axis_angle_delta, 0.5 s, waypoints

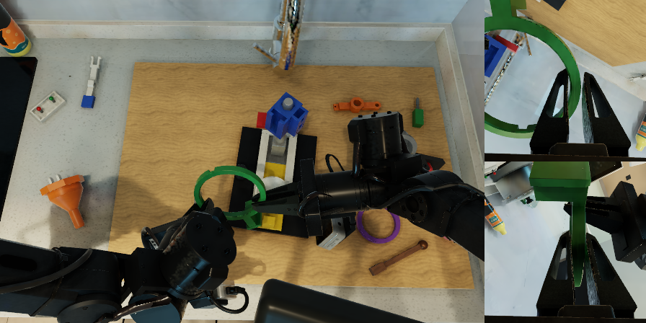R 338 75 179, -32 92 -23, -87 -18 46, 10. L 314 156 167, 76 4 -65, -41 81 -43, 8. Camera 194 62 706, 34 10 -93, 27 -96 0

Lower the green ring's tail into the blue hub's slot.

right position: 0.0 0.0 0.1; rotation: -0.48 0.67 0.57 0.6; gripper: 0.0
left rotation: -0.51 -0.36 0.78 0.8; gripper: 2.0
